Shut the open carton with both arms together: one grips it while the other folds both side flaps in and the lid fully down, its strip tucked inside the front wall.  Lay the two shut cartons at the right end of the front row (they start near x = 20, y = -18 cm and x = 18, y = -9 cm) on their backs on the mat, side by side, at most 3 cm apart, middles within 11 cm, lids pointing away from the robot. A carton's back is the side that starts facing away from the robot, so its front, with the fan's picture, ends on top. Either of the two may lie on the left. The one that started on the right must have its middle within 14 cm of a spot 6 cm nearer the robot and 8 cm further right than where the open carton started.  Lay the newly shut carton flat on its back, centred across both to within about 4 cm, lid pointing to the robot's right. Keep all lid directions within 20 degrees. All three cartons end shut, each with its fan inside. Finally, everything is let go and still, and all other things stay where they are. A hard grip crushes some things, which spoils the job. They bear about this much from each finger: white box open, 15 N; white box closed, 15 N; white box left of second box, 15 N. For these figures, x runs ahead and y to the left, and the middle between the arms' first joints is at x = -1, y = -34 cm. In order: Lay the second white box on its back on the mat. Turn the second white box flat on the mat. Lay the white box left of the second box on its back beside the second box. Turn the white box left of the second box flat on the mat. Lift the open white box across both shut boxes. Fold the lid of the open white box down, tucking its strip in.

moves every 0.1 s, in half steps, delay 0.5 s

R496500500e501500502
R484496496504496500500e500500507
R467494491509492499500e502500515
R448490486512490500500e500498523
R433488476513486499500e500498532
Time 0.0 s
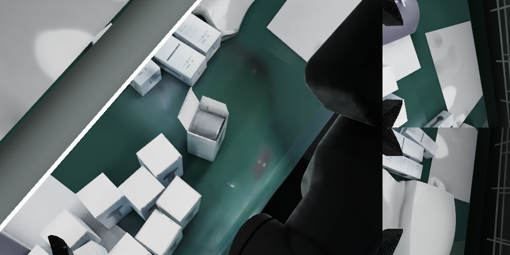C572 R543732423426558533540500592106e634722344 L428736269462559571587497549105e531723223

R420484465518482499500e500496539
R411482454521480500500e502494543
R405484439522478501500e501492546
R404486426522476501500e503490549
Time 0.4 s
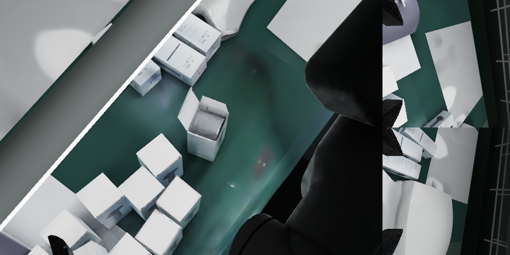C572 R538732422425557533537495593106e634721347 L428736269462559571587497549105e531723223

R409490410522474501500e502486552
R418494397521474504500e505482553
R429502386519476505500e508480553
R447514380517476502500e506476554
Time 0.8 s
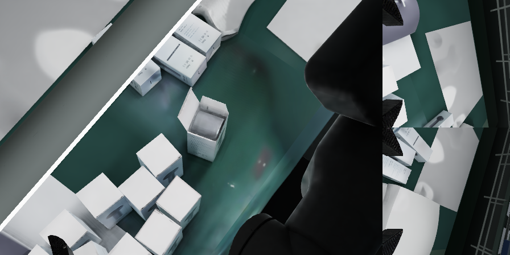C572 R524729416422554533528483595106e634720353 L428736269462559571587497549105e531723223

R464522373516476500500e504474555
R484528373514478501500e506470554
R504538375511480498500e509466552
R525548384507484496500e510464550
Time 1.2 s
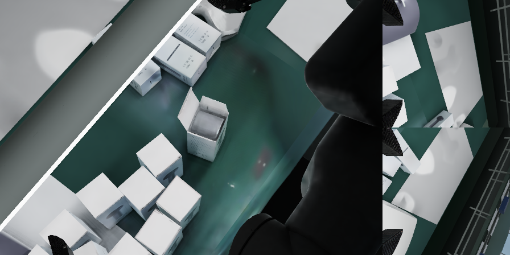C572 R505727397416546528513467594106e635717365 L428736269462559571587497549105e531723223

R545550393506488494500e512460549
R564554407505490493500e514458545
R575554422504492491500e515454542
R587556438502496487500e516454539
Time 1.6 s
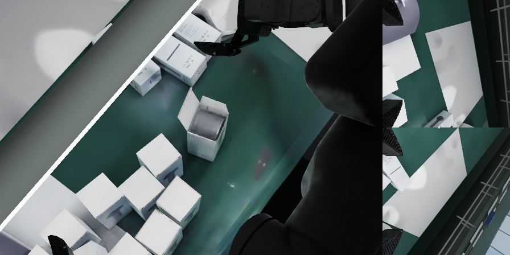C572 R501733374412543522501457590106e637711375 L428736269462559571587497549105e531723223

R593550453502500487500e514454536
R598546466504502486500e515454530
R598540478504502486500e515456526
R594534487504504486500e513458523
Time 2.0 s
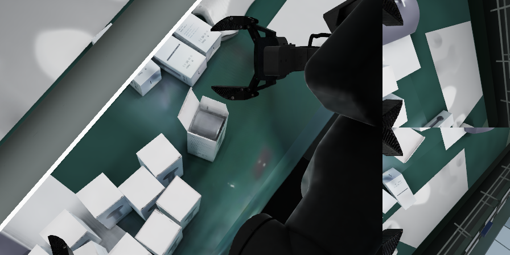C572 R512743357413545519495453588106e639703384 L428736269462559571587497549105e531723223

R587528494504506486500e511464519
R575520498502506487500e509470516
R561514502503504489500e507474512
R545508502502504492500e505480509
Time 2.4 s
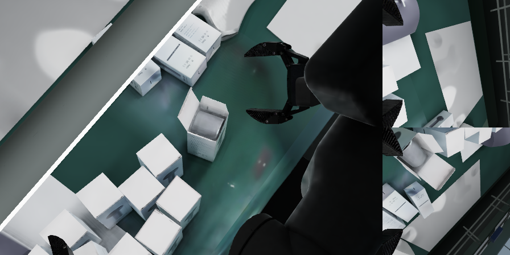C572 R529750351417551522493451587106e642696390 L428736269462559571587497549105e531723223

R528504500e503488505
R511502498e502494503
hold
hold
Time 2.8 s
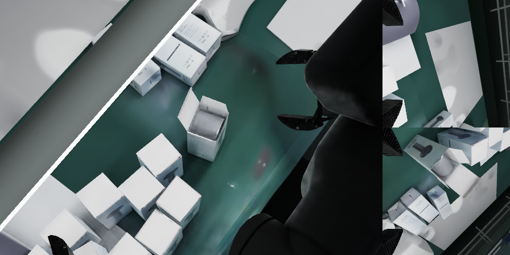C572 R546756351423558528492449586106e644688394 L428736269462559571587497549105e531723223

hold
hold
L504502507498506501500e499498494
L517508529491520505500e498490480
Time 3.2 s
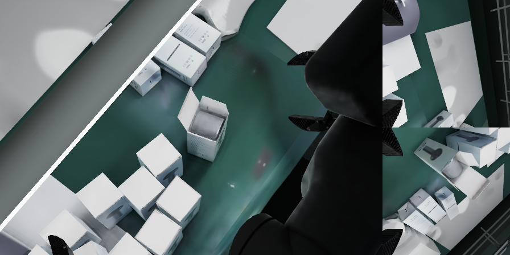C572 R550757351425559528492449586106e645686395 L428736269462559571587497549105e531723222

L537522557483540507500e494482462
L565540580478556510500e491472445
L599558591477570509500e490462434
L634574589479578503500e488454431
L663584574483582498500e483450431
L685586552487580494500e484446436
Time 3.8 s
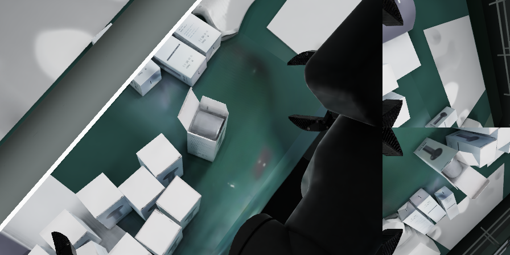C572 R550756351425559528492449586106e645686395 L431738274469562572593503537105e530721218

L691578526491572489500e484448445
L679564505495562484500e484454456
L644546493498546485500e486464469
L589528490498526489500e492478482
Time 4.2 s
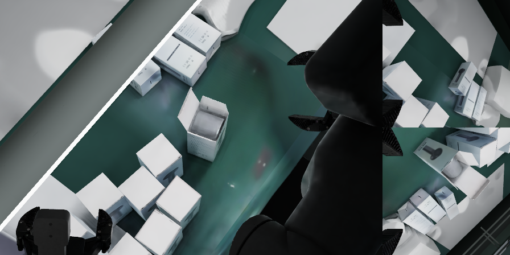C572 R550756351425559528492449586106e645686395 L451747290499570571599510491105e527714207

L538512494497510495500e496490493
L510504497
hold
hold
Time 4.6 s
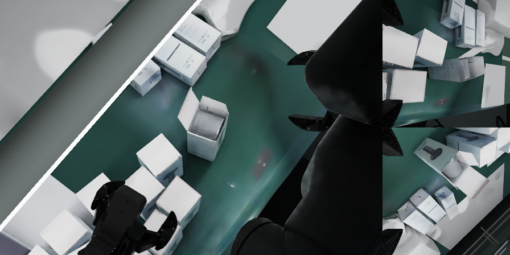C572 R550756351425559528492449586106e645686395 L489761295539571559582502443105e524705197

hold
L505504504500502500495
L508506507500502500495
L509508508500500500495
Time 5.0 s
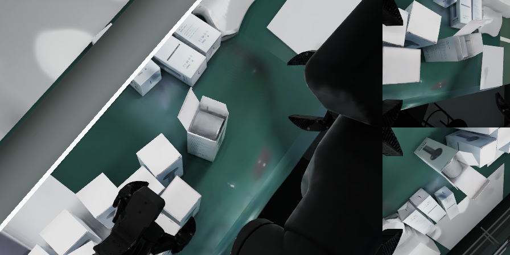C572 R550756351425559528492449586106e645686395 L494763295543571556580500439105e523703195

L508508509500500500492
L510508513502500499492
L508508514503500501492
L509508511500500500492
L508508509500500500492
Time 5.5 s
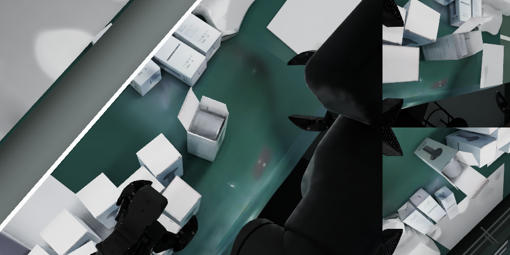C572 R550756351425559528492449586106e645686395 L495764295543571555579500439102e523703196

L509508511500500500492
L510508513500500500492
L510508513500498500493
L507506512503500501495
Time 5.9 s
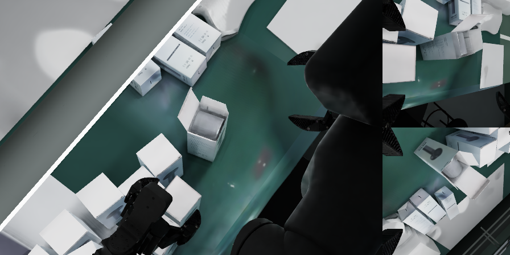C572 R550756351425559528492449586106e645686395 L497766297544571556579500438093e523704196

L511510515
L510518517
L507512512
L505512509
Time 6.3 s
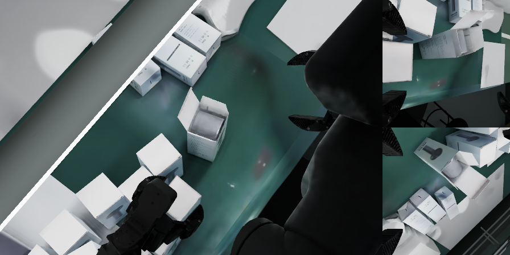C572 R550756351425559528492449586106e645686395 L499767299544571555579499439084e523705197

L506512510
L507512512
L502508508
L501508506
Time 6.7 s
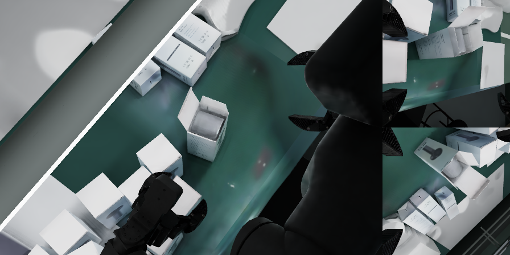C572 R550756351425559528492449586106e645686395 L501770301544571556579500438080e524706198

L501508506
L504508507
L504508507
L504508507
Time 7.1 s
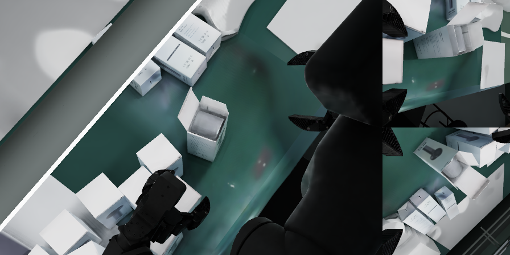C572 R550756351425559528492449586106e645686395 L502772303544571556579500438080e524707199

L501506506
L500504504500498500495
L498500504500498500495
L498500501500500500492
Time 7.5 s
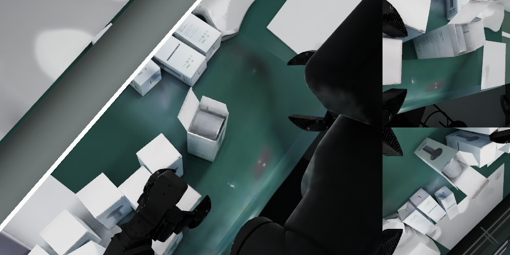C572 R550756351425559528492449586106e645686395 L503773304544571556579500438080e524708200

L499500503500500500492
L499500503500500500492
L500500500500500500492
L500500500500500500492
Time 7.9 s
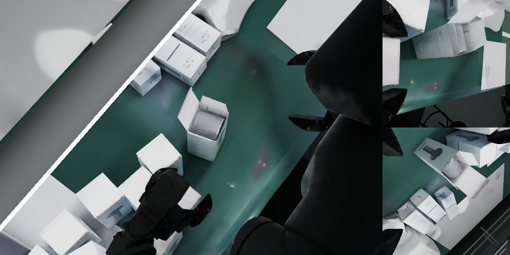C572 R550756351425559528492449586106e645686395 L503774305543571556579500439077e524708201

L500500500500500500492
L500500500500500500495
L500500500500500500495
L500500500500500500506
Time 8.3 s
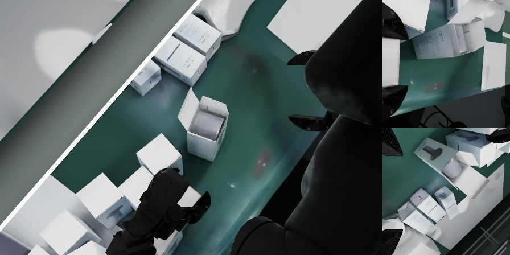C572 R550756351425559528492449586106e645686395 L503774305543571556579500439069e524709201

hold
hold
hold
L506470499
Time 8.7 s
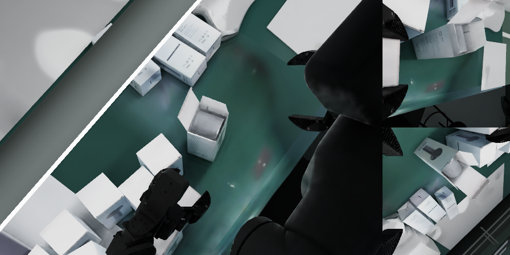C572 R550756351425559528492449586106e645686395 L503774305543571556579500439068e524709201

L511442498
L515426503502498499500
L515430503
L521442513505488488500
L526454524508478477500
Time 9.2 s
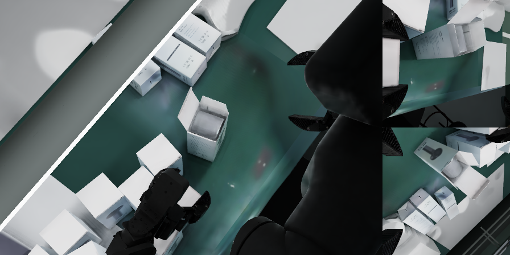C572 R550756351425559528492449586106e645686395 L504773305543571556579499439068e525708200

L528464528507472473500
L526464529508472474500
L526464529508472474500
L528464528507472473500
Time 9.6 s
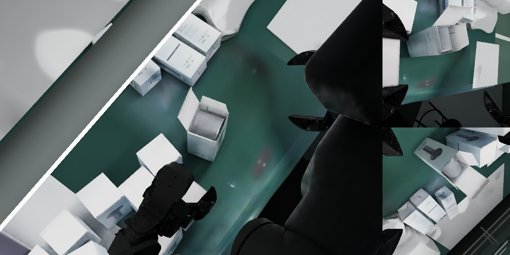C572 R550756351425559528492449586106e645686395 L507759306543569558581498442068e528707199

L528464528507472473500
L526464529507472473500
L526464529507472473500
L528462528509472472500
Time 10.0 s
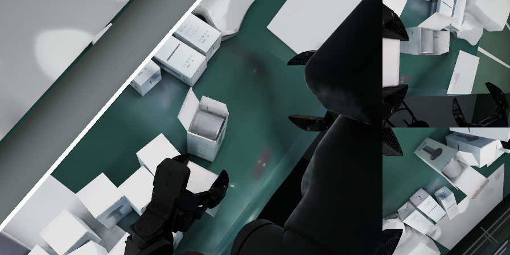C572 R550756351425559528492449586106e645686395 L511753311543559569589485457068e537709201

L528462528509472472500
L527464526507472473500e558480508
L519476517504484484500e527482494
L511492503501496495500
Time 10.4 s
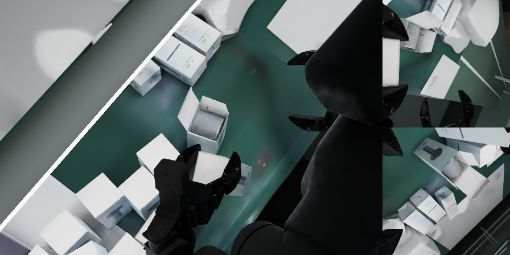C572 R550756351425559528492449586106e645686395 L517747316539547579591469474068e550711206

hold
hold
hold
hold
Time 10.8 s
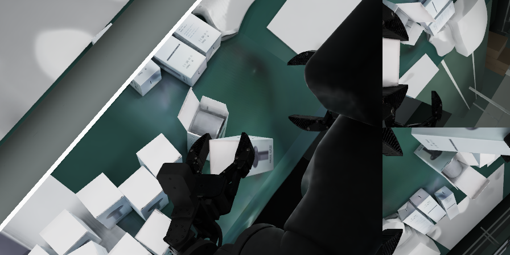C572 R550756351425559528492449586106e645686395 L522740322530536588587452490068e562709210

hold
hold
L502500511e495506503
L504500544504500500500e477522513
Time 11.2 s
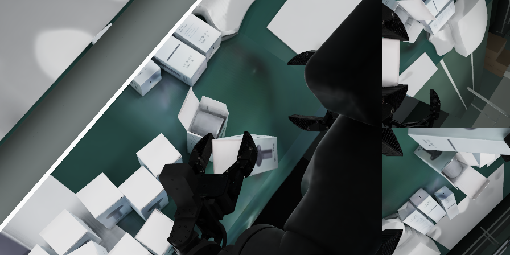C572 R550756351425559528492449586106e645686395 L522740322530536589587452490068e562710210

L510502582507502500500e453542530
L523506612505506501500e432556546
L540510625504510502500e417560557
L554514621500514507500e409554562
L560526604495518512500e408544560
L559530582493518516500e415532556
L546532556490514515500e431522544
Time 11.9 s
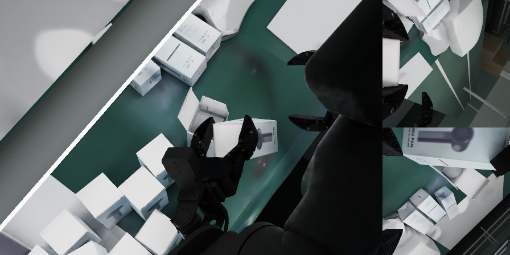C572 R550756351425559528492449586106e645686395 L523741336529534590588453489068e555715215

L530522531494510510500e456512528
L511510512499504505500e481504511
L501506502
hold
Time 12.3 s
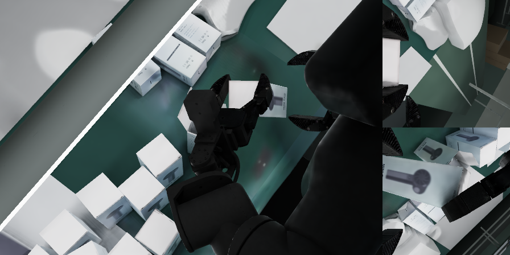C572 R550756351425559528492449586106e645686395 L532745355534537587589458483068e541723224

hold
hold
R503510501491504508495
R507520500478510515495
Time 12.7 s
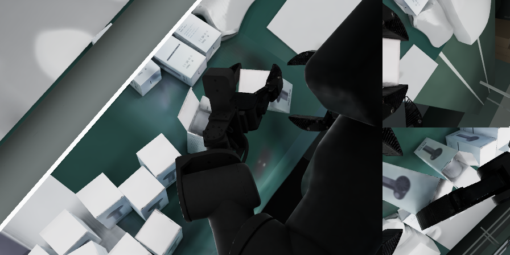C572 R550756351425559528492449586106e645686395 L537748361536542584591462480068e533726229

R520536502473512513495
R523536503473512513492
R516534504479508512492
R509532504483506510492
R496524505491504505492
